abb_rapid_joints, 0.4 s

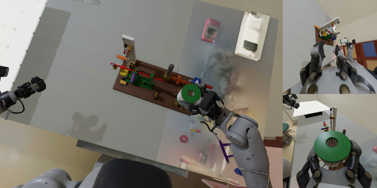R joints -44 -24 57 -111 -7 -31 27, 452 -128 279, 40 90 -18, 91 -41 0, 85. L joints -14 33 7 -107 -61 -18 -55, 335 439 304, 74 -63 -24, -14 -49 86, 32. Camera 242 4 1031, 21 6 -98, 26 -97 0
T_ROB_R: MoveAbsJ [-44.3,-23.6,57.3,-111.3,-7.5,-31.5,26.8], vmax, fine, tool0;
T_ROB_R: g_MoveTo 84.9;
T_ROB_L: MoveAbsJ [-13.6,33.4,6.7,-107.3,-61.3,-18.2,-55.2], vmax, fine, tool0;
T_ROB_L: g_MoveTo 31.7;

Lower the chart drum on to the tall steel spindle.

T_ROB_R: MoveAbsJ [-32.9,-37.9,54.1,-103.4,-9.0,-26.7,36.4], vmax, fine, tool0;
T_ROB_R: g_MoveTo 44.6;
T_ROB_L: g_MoveTo 32.0;
